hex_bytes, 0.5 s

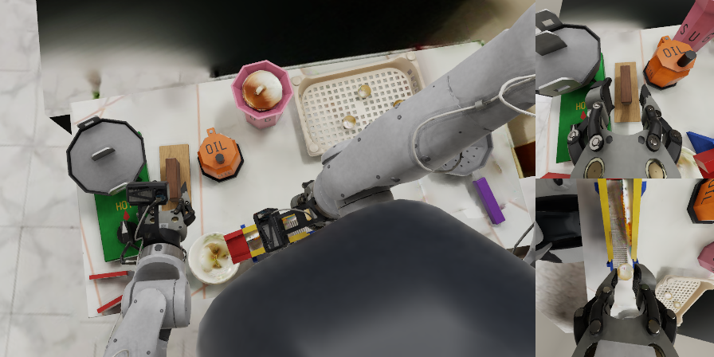R 74 900 126, -21 98 -7, -35 -1 94, 26. L -190 934 181, -6 49 87, 100 2 6, 45. Camera 1011, 0 98 21, 100 0 0

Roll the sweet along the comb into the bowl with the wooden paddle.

8047D6856800800800DED7BD7F88928257F67C29EB
